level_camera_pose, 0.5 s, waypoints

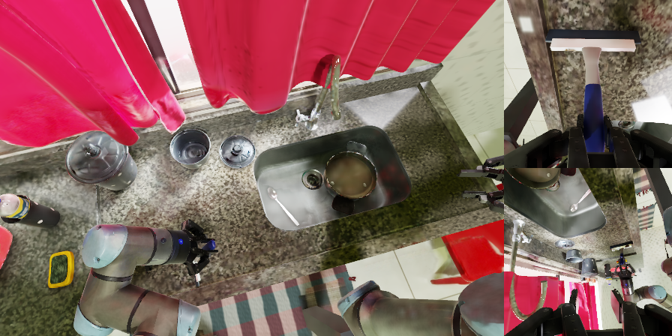R 464 562 188, -90 41 17, -21 -5 -98, 45. L -111 770 79, 52 85 9, -25 5 97, 26. Camera 919, 0 93 37, 100 0 0
R616641297410541517479495402045 L472692270552585509475505597026

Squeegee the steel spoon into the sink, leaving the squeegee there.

R616641297410541517480495402045 L480692272552585509475505597000
